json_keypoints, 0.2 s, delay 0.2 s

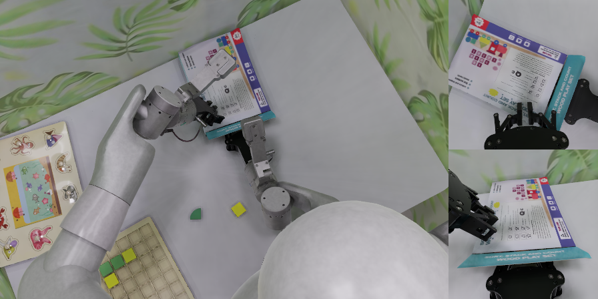R 427 -92 21, 91 -11 -41, -11 -99 0, 29. L 473 -45 76, 17 -48 -86, -94 -34 0, 9. Camera 120 92 1124, 23 -11 -97, -44 -90 0
{"right": {"points": [317.8, -79.3, 70.1, 429.4, -67.7, 20.8, 423.8, -116.2, 21.0]}, "left": {"points": [452.3, 12.4, 178.9, 459.2, -50.0, 75.6, 486.6, -40.1, 75.6]}}

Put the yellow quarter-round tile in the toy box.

{"right": {"points": [284.6, -76.0, 76.4, 396.0, -64.2, 27.1, 390.8, -111.8, 27.2]}, "left": {"points": [449.6, 50.8, 198.7, 468.4, -15.8, 99.6, 494.7, -1.8, 99.6]}}
